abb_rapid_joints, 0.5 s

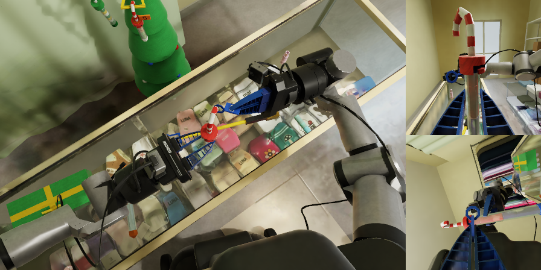R joints -44 -40 12 -57 -144 99 -71, 384 -99 282, -15 97 18, -35 12 -93, 4. L joints -62 74 -86 -121 -121 39 -94, 337 -19 266, 25 -95 18, -97 -26 0, 22. Camera 186 31 910, 25 -6 -97, -25 -97 0
T_ROB_R: MoveAbsJ [-44.1,-39.9,11.5,-57.2,-144.3,98.8,-70.6], vmax, fine, tool0;
T_ROB_R: g_MoveTo 3.7;
T_ROB_L: MoveAbsJ [-61.5,73.6,-86.2,-120.5,-121.1,38.5,-93.8], vmax, fine, tool0;
T_ROB_L: g_MoveTo 22.0;

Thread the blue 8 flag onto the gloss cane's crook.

T_ROB_R: MoveAbsJ [-35.0,-36.3,12.5,-64.9,-155.6,92.0,-59.4], vmax, fine, tool0;
T_ROB_R: g_MoveTo 0.0;
T_ROB_L: g_MoveTo 0.0;
